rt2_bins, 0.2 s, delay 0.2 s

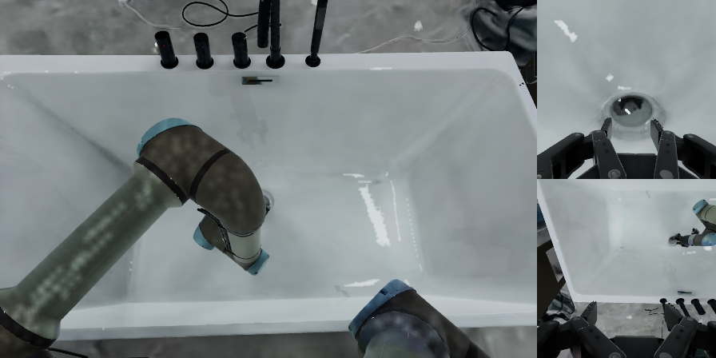R 376 -376 977, 48 -2 -88, 0 100 -2, 88. L 571 8 141, 35 -29 -89, 64 76 0, 54. Camera 73 7 1309, 45 -3 -89, -3 -100 1

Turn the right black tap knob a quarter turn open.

0 128 128 128 128 128 128 0 128 127 129 128 127 127 64
